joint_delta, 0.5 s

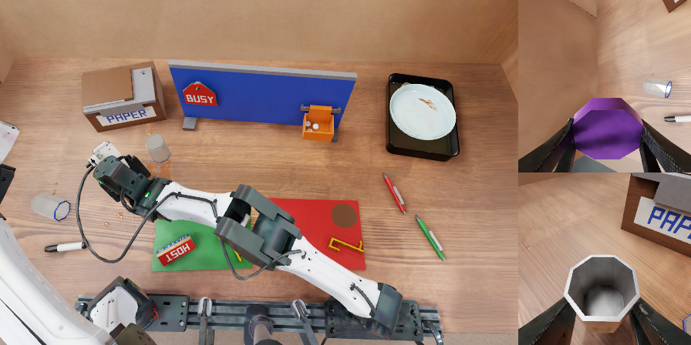R joints 67 154 123 1 18 8, 333 364 56, 62 62 -48, 72 -70 4, 46. L joints 47 56 73 -56 -1 63, 188 456 327, 51 57 -64, -5 -72 -69, 54. Camera -47 1 799, 45 0 -89, 1 -100 1

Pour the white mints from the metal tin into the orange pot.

R504563551540501518454 L501496491499505505460
